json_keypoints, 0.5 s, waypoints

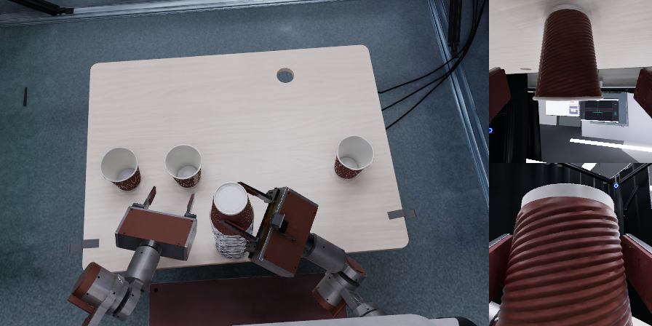R 330 18 303, 36 79 50, 91 -42 1, 70. L 418 162 103, 84 -21 -50, 25 97 0, 84. Camera 66 16 1169, 37 -2 -93, -6 -100 0
{"right": {"points": [286.8, -76.5, 243.1, 288.7, 37.0, 302.7, 370.7, -0.5, 303.3]}, "left": {"points": [317.5, 187.7, 163.4, 431.0, 212.4, 103.3, 405.2, 111.6, 103.1]}}

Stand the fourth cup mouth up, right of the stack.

{"right": {"points": [290.4, -76.1, 347.6, 293.8, 37.0, 407.2, 373.9, -0.1, 407.6]}, "left": {"points": [315.1, 188.0, 160.8, 428.6, 212.1, 100.5, 402.1, 111.5, 100.1]}}
